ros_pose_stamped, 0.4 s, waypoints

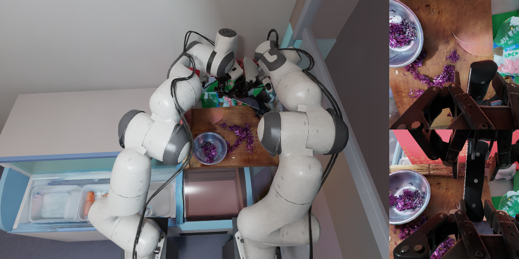R 627 -160 251, -3 71 -70, 100 0 -4, 31. L 626 -107 261, 1 0 -100, 100 -8 1, 48. Camera -102 -1 1136, 51 2 -86, 0 -100 -2
right_pose: {position: {x: 0.6265, y: -0.1605, z: 0.2505}, orientation: {x: -0.657, y: -0.648, z: -0.259, w: 0.285}}
right_gripper: {position: 0.0305}
left_pose: {position: {x: 0.6263, y: -0.1067, z: 0.2612}, orientation: {x: 0.736, y: 0.677, z: 0.003, w: 0.001}}
left_gripper: {position: 0.0476}

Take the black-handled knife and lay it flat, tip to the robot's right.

right_pose: {position: {x: 0.6249, y: -0.1605, z: 0.2503}, orientation: {x: -0.656, y: -0.649, z: -0.257, w: 0.287}}
right_gripper: {position: 0.0000}
left_pose: {position: {x: 0.6271, y: -0.1072, z: 0.2615}, orientation: {x: 0.738, y: 0.675, z: 0.003, w: 0.002}}
left_gripper: {position: 0.0000}
